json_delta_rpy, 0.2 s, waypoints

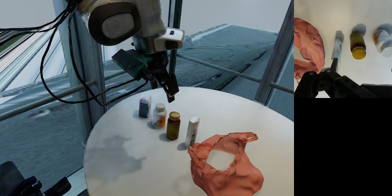R 597 -68 216, 29 -9 -95, 31 95 1, 88. Camera 143 -384 532, 66 55 -52, 66 -75 4

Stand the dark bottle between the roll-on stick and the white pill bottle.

{"arm": {"position": {"x": 3.2, "y": 5.5, "z": 18.0}, "rotation": {"roll": 0.7, "pitch": 3.3, "yaw": -0.5}}}
